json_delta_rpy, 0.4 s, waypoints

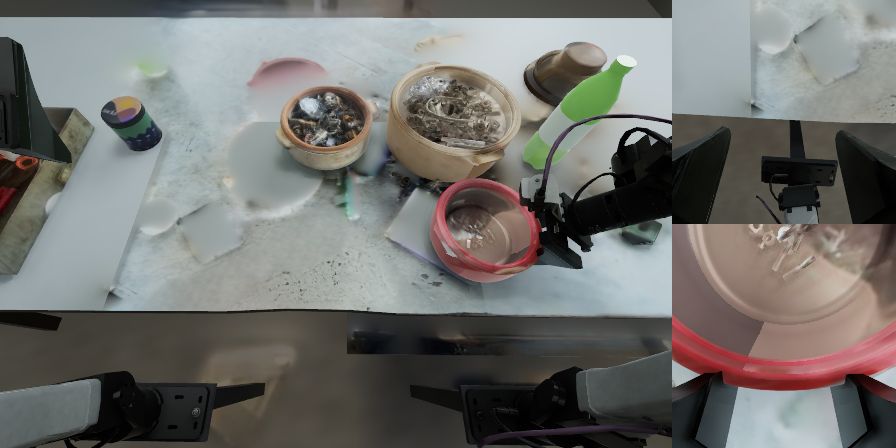R 283 -375 43, 9 50 -86, 97 -25 -4, 71. L 277 361 305, 47 2 -88, 3 -100 -1, 85. Camera 55 0 564, 45 1 -89, 1 -100 0

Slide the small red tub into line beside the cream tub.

{"right": {"position": {"x": 34.2, "y": 82.7, "z": 1.8}, "rotation": {"roll": 1.4, "pitch": -2.1, "yaw": 7.9}}, "left": {"position": {"x": -0.2, "y": -0.1, "z": 0.0}, "grip": 0.99}}
